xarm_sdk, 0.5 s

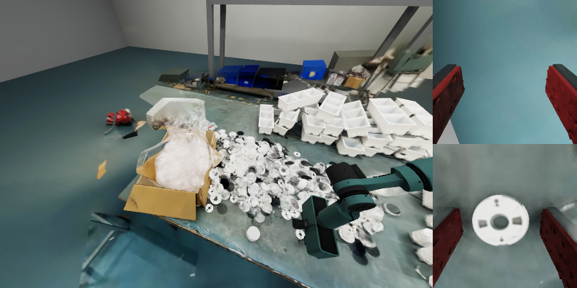R 508 -306 16, 0 0 -100, 95 -30 0, 45. L 504 724 290, 7 73 -68, 25 -67 -70, 46. Base. Camera 390 -1 600, 70 0 -72, 0 -100 0
right.set_servo_cartesian([508.1, -305.5, 15.6, 179.9, -0.3, 72.7])
right.set_gripper_position(441)
left.set_servo_cartesian([504.2, 723.6, 289.6, -134.3, -13.2, 7.3])
left.set_gripper_position(456)
base.move(0.0, 0.0, 0.0)

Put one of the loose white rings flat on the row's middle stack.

right.set_servo_cartesian([508.7, -304.5, 12.2, 179.9, -0.3, 72.7])
left.set_gripper_position(440)
